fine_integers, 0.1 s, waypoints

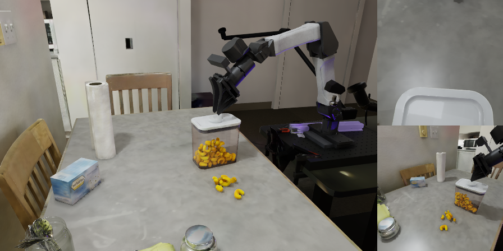R 507 48 196, 74 15 -66, 19 -98 -1, 25. Camera 823 933 519, -22 -90 -37, -97 24 -1
50702,4781,19608,-27681,-2646,-12575,2484

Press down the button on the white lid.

50896,4823,20845,-27438,-2680,-13020,1240
